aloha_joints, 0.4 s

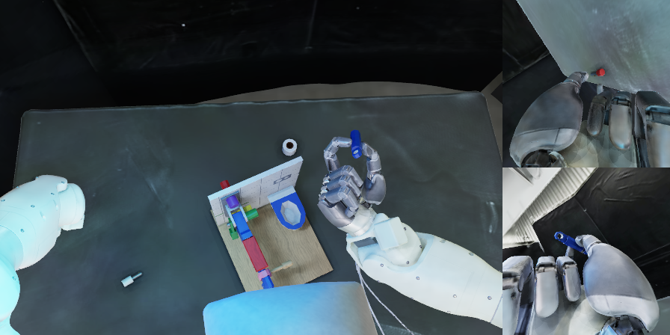R joints 49 -56 11 109 79 45 -5, 453 -144 340, 58 -13 80, -23 -97 1, 14, tips -38 -85 195, -36 -104 194, -20 -77 98, -1 -80 91, 17 -86 81. L joints 118 -39 -81 78 35 -45 -28, 481 506 73, 44 -3 -90, -42 87 -24, 31, tips -47 78 196, -45 117 196, -20 75 101, 1 78 94, 18 84 83. Camera 176 51 1037, 33 -2 -94, -6 -100 0
[2.065, -0.676, -1.421, 1.370, 0.606, -0.790, -0.490, 0.33, -0.047, 0.078, 0.196, -0.045, 0.117, 0.196, -0.020, 0.075, 0.101, 0.001, 0.078, 0.094, 0.018, 0.084, 0.083, 0.858, -0.970, 0.195, 1.896, 1.383, 0.777, -0.088, 0.14, -0.038, -0.085, 0.195, -0.036, -0.104, 0.194, -0.020, -0.077, 0.098, -0.001, -0.080, 0.091, 0.017, -0.086, 0.081]

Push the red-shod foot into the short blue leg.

[1.909, -0.646, -1.414, 1.208, 0.681, -0.737, -0.439, 0.36, -0.047, 0.078, 0.196, -0.045, 0.117, 0.196, -0.020, 0.075, 0.101, 0.000, 0.078, 0.094, 0.018, 0.084, 0.083, 0.858, -0.970, 0.195, 1.896, 1.383, 0.777, -0.088, 0.00, -0.039, -0.085, 0.195, -0.036, -0.104, 0.194, -0.020, -0.077, 0.098, -0.001, -0.080, 0.091, 0.017, -0.086, 0.081]
